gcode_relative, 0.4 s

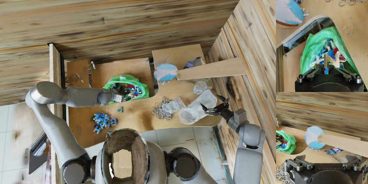R 311 -447 354, 77 30 -56, 39 -92 5, 103. L 494 -5 95, 38 -50 -77, -81 22 -54, 10. Camera 14 -35 1345, 35 -2 -94, -8 -100 0

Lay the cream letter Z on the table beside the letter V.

T2 G91 G1 X-46.6 Y8.8 Z5.6 A-0.3 B7.1 C2.8 S0.0
